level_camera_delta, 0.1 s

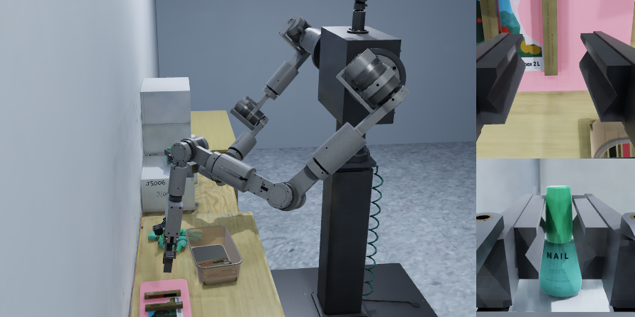R -287 793 2251, -66 -5 75, 75 -1 66, 16. L -206 852 1438, -15 99 -2, -16 0 99, 34. Camera 972, 0 34 94, 100 0 0

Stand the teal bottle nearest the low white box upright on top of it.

R500501499500500499519 L500500500500500500502
